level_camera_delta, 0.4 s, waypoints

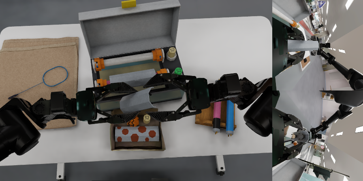R 17 573 231, -100 2 -9, -9 -25 96, 65. L -2 607 239, 99 3 10, 9 24 -97, 52. Camera 824, -1 91 41, 100 1 0

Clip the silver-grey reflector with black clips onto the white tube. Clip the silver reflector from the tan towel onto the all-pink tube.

R513500501500500500502 L500500500500500500459
